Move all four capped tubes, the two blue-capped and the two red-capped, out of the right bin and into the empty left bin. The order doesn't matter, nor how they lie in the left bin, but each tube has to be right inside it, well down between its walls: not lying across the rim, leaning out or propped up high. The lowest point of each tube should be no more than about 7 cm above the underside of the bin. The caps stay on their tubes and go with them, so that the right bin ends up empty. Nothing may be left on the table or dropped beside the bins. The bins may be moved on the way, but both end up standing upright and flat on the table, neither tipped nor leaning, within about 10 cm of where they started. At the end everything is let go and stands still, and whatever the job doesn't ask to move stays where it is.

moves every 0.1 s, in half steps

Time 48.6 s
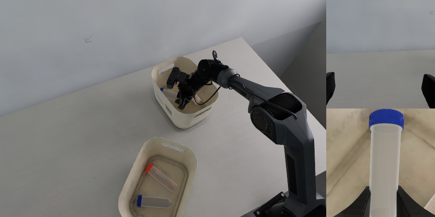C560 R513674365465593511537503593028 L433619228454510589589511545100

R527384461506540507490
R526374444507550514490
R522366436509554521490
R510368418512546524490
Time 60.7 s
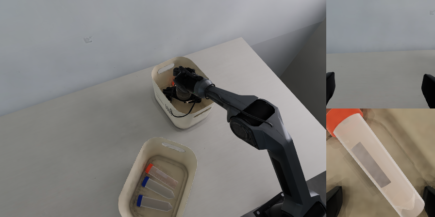C560 R518684370506595529599498487091 L433619228454510589589511545100

R488502508492500503480
R488502504486498503469
R489502495481496503478
R492502494479496504469
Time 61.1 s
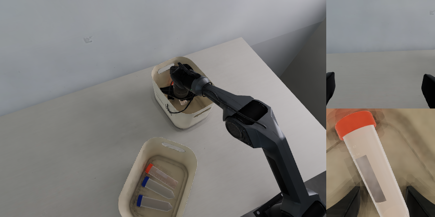C560 R515684372504597524600498491046 L433619228454510589589511545100

R492502492479496504478
R497502492485498505460
R500502494490500502469
R500504496495502502473
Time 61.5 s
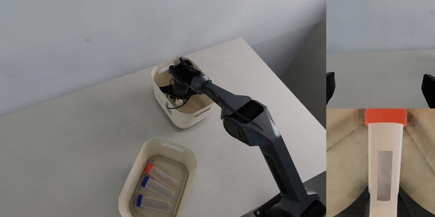C560 R514684371503598519600499493028 L433619228454510589589511545100

R500504496495502502473
R502504496495502502473
R502504496
R502504496
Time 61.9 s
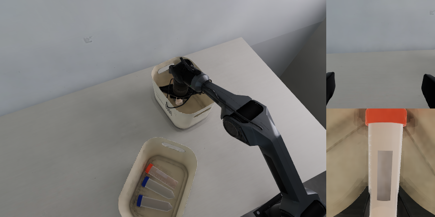C560 R514683371502598518600499493028 L433619228454510589589511545100

R501504498
R502504496
R502504496
R501504498
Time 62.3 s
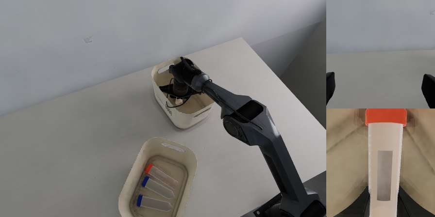C560 R514683372502598517600500492028 L433619228454510589589511545100

R501504498
R501504498
R501504498
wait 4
R502478494504502502490
R503454493506502500490
R505430483507504503490
R500406478510504508490
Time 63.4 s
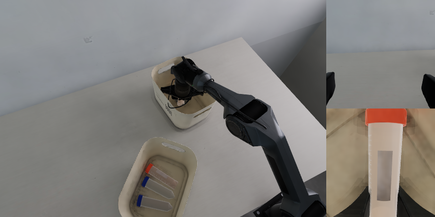C560 R516680368503599515600498491028 L433619228454510589589511545100

R498380469512500512490
R493368458511496515490
R491360438515484511490
R489356422519474506490
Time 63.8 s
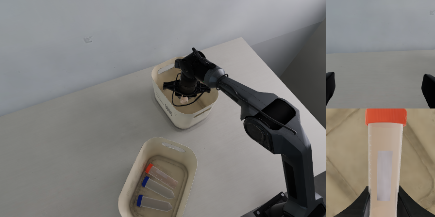C560 R517663360498598518600503493028 L433619228454510589589511545100

R483360404524458499490
R484364398529446493490
R483382389534436486490
R484398383536430480490
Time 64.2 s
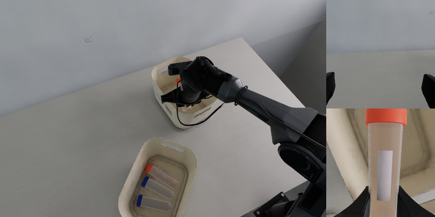C560 R515644340497596527597497523028 L433619228454510589589511545100

R480422381534426480490
R476438382534424480490
R475456383534422482490
R472466384533422483490
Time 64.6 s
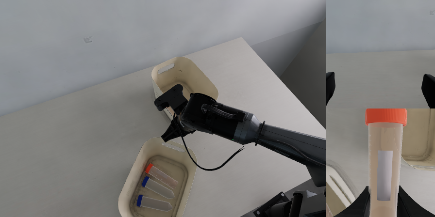C560 R512638317497593537577479560028 L433619228454510589589511545100

R468488383530422484490
R464504379527422483490
R464542394519440480490
R465570407513458479490
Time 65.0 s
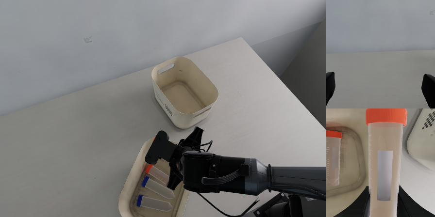C560 R509644296495590544544463582028 L433619228454510589589511545100

R467602439507490483490
R472624462503516488490
R475620483501532498490
R477610493500536504490
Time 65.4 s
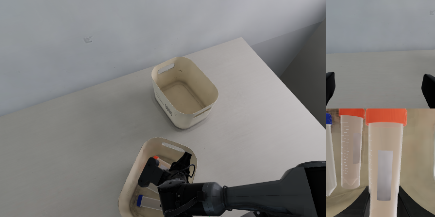C560 R507666288510590543546457578028 L433619228454510589589511545100

R477588499500534511490
R473570502500530515490
R472536504502518516490
R472514504502508516490
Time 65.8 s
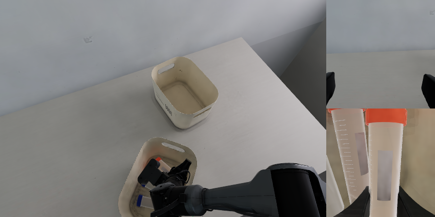C560 R507675288516589542559457569028 L433619228454510589589511545100

R475512503500500511490
R475512503500498511490
R476512501498496510490
R478512502498496510490
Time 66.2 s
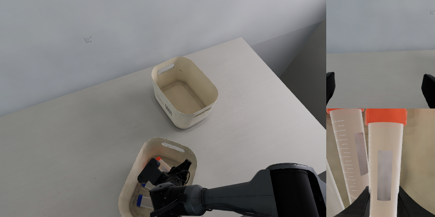C560 R507675289516589542560457568028 L433619228454510589589511545100

R478512502498496510490
R476512501498496510490
R477512499498496510490
R477512499500496511490
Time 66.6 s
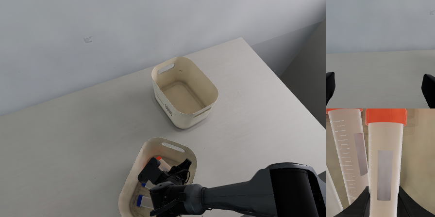C560 R507676289517589542560457568028 L433619228454510589589511545100

R475510498500496511490
R475510498498496510490
R475512498498494510490
R475510498498494510490
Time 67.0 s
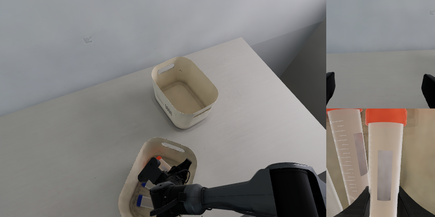C560 R507676289517589542560457567028 L433619228454510589589511545100

R476510496498494510517
R476510496498494510517
R475512498498494510514
R471516492497494512500
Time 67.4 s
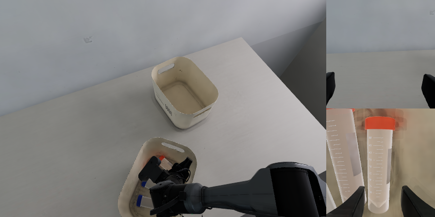C560 R508675290518588543560456566042 L433619228454510589589511545100

R471516492497494512500
R471516492497494512500
R471516492497494512500
R450486484497488518500
R430454475496482526500
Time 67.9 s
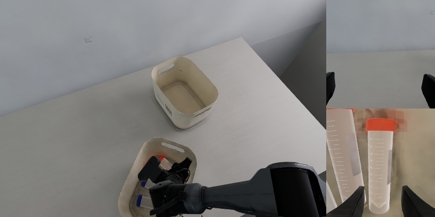C560 R507675290517589543560456567043 L433619228454510589589511545100

R406418465496478535500
R393384460498476540500
R386356461499478545540
R388344462498480547540
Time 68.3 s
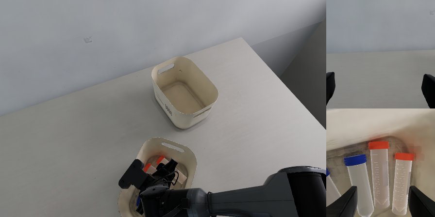C560 R492662284497591541559468574059 L433619228454510589589511545100

R392346464496482546531
R395350465495482548512
R412372472498484542500
R428390476498486536500
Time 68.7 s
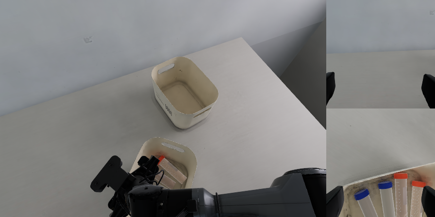C560 R475642279474589537558484580089 L433619228454510589589511545100

R456424486501490524500
R476450490500494515500
R489468495502496510500
R491472496502496510500
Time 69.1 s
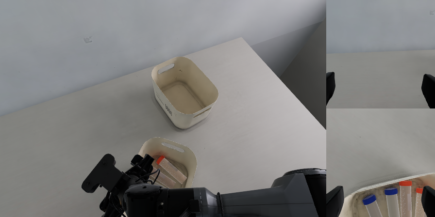C560 R471636278468587536557488581089 L433619228454510589589511545100

R491474496502496510500
R491474496502496510500
R491474496501498509500
R492478499501498507500
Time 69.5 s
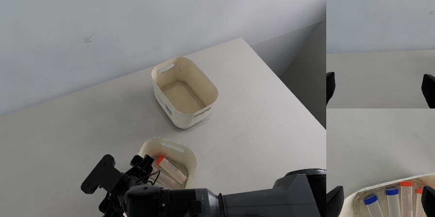C560 R471635277466587536557489582089 L433619228454510589589511545100

R493484501501498507500
R496492500
R497496501
hold
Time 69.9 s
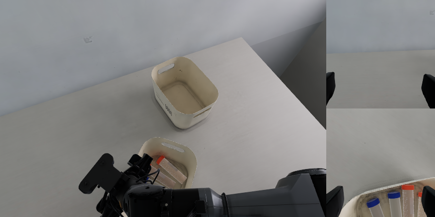C560 R470633277463586536556490582089 L433619228454510589589511545100

R501504503
R502504501
R502504501
R502504501
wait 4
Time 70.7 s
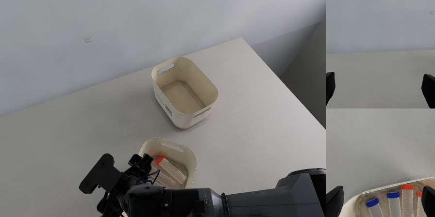C560 R470633277463586536556490582089 L433619228454510589589511545100

hold
hold
hold
hold
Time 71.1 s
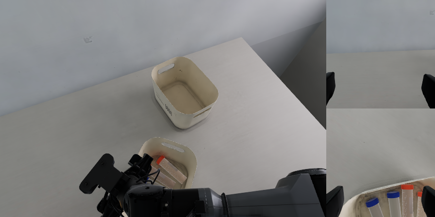C560 R470633277463586536556490582089 L433619228454510589589511545100

hold
hold
hold
hold
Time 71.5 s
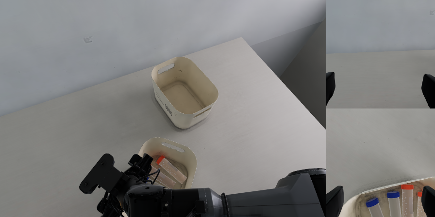C560 R470633277463586536556490582089 L433619228454510589589511545100

done
